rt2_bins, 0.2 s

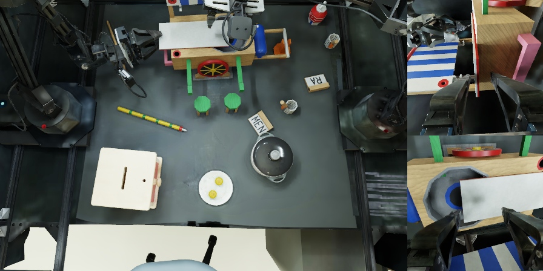R 224 -9 163, -3 24 -97, -8 97 24, 59. L 210 169 115, 28 -96 -2, 0 2 -100, 28. Camera -239 26 818, 22 1 -97, 2 -100 -1

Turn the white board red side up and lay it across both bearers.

0 128 128 129 128 128 128 0 128 127 128 127 130 128 135
